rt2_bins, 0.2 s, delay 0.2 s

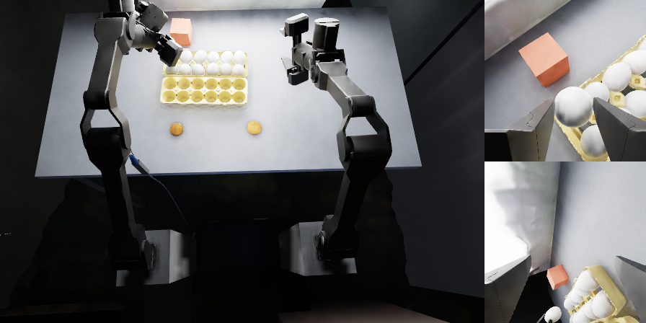R 578 -168 112, 76 42 -49, -49 -13 -86, 79. L 608 178 115, 53 -37 -76, -66 -74 -10, 32. Camera -10 -16 841, 30 -2 -95, -5 -100 0

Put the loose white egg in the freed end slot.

0 128 128 128 128 128 128 18 128 127 120 128 129 128 175
